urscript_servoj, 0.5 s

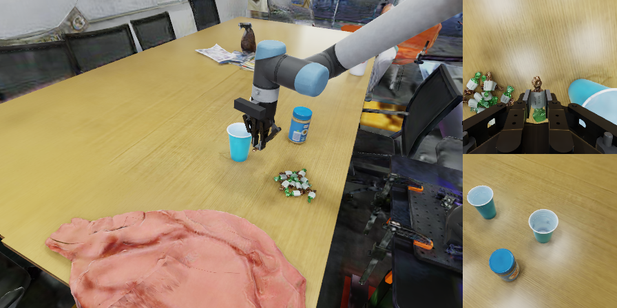R joints -189 -62 105 -133 -90 -91, 599 46 133, 0 0 -100, 99 -12 0, 18. Camera 258 705 628, 45 -67 -59, -81 -58 4
servoj([-3.2910, -1.0908, 1.8322, -2.3147, -1.5678, -1.5963])
rq_move(202)

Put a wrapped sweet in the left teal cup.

servoj([-3.3188, -1.0192, 1.5861, -2.1407, -1.5694, -1.6596])
rq_move(255)
